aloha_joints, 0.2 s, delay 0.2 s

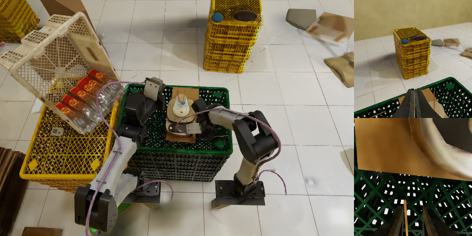R joints 31 102 56 -42 0 -64, 257 -79 16, 4 2 -100, 100 8 4, 18. L joints -13 55 38 9 13 2, 340 112 305, 89 -44 -13, -44 -90 0, 1. Camera -142 39 958, 46 2 -89, 2 -100 -1
[-0.232, 0.962, 0.666, 0.161, 0.221, 0.034, 0.01, 0.536, 1.783, 0.977, -0.725, 0.003, -1.119, 0.20]

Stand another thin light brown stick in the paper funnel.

[-0.232, 0.962, 0.666, 0.161, 0.221, 0.034, 0.01, 0.541, 1.782, 0.959, -0.730, 0.005, -1.121, 0.19]
